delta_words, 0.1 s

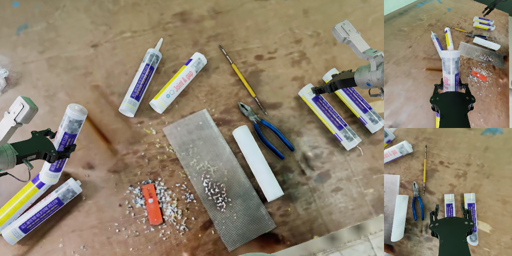R 366 928 488, -33 88 34, 82 9 56, 70. L -308 867 299, 57 68 46, 71 -12 -69, 46. Camera 1048, 0 93 36, 100 0 0

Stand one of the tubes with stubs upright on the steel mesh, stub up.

R right 0 tipaway 0 open 1 L right 61 down 7 near 3 tipaway 8 cw 5 tipright 9 close 11
